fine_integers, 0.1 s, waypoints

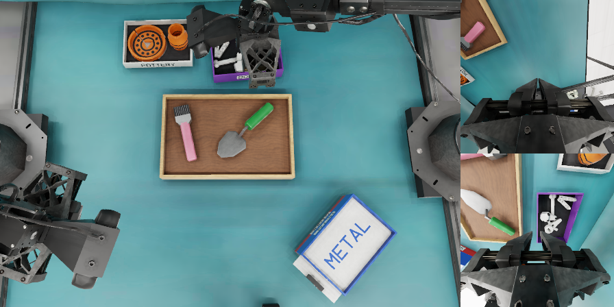R 173 -57 75, -1 2 -100, 100 7 -1, 18. L -125 246 154, 0 -1 -100, -94 33 -1, 1. Camera -128 -3 673, 20 0 -98, -2 -100 0
17323,-5680,7494,-21318,-22827,-56,1826,-12471,24584,15384,18195,-25594,162,124

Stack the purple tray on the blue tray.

17564,-5773,7340,-21171,-22913,37,1820,-12459,24569,15384,18194,-25572,117,126
